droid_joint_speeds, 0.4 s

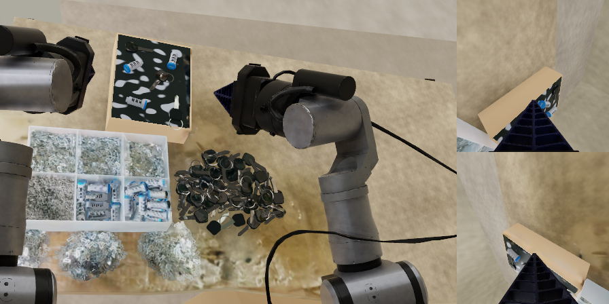R joints -55 -13 3 -68 -26 69 8, 616 -95 72, 58 23 -78, -79 -3 -61, 0. L joints -54 17 8 -59 35 67 15, 629 144 71, 58 -34 -74, 75 -12 65, 0. Camera 125 212 870, 40 -34 -85, -7 -94 34

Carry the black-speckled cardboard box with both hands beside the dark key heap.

[-0.03, -0.08, 0.15, 0.06, -0.13, -0.09, 0.14, 1.00, -0.04, 0.03, -0.05, 0.10, 0.07, -0.06, -0.04, 1.00]
